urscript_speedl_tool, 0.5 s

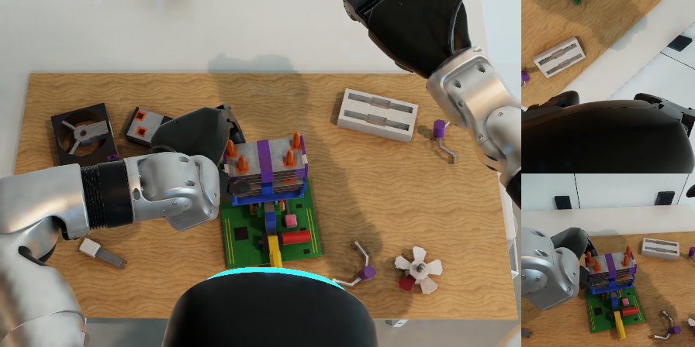R 124 607 415, -21 89 41, -74 -42 52, 55, tips -32 50 137, -33 114 128, -56 40 57. L -31 739 319, 46 89 3, -11 3 99, 43, tips 5 57 133, 6 108 136, 43 42 57. Camera 859, -1 92 38, 100 1 0

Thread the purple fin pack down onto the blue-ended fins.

speedl(in_tool([0.000, 0.000, 0.000, 0.00, 0.00, 0.00]), a=5) # right
rq_move(88) # right
set_thumb([0.000, 0.000, 0.000]) # right
set_index([0.000, 0.000, 0.000]) # right
set_middle([0.000, 0.000, 0.000]) # right
speedl(in_tool([0.004, 0.000, 0.008, 0.00, 0.00, 0.00]), a=5) # left
rq_move(255) # left
set_thumb([0.000, 0.000, 0.000]) # left
set_index([0.000, 0.000, 0.000]) # left
set_middle([0.000, 0.000, 0.000]) # left
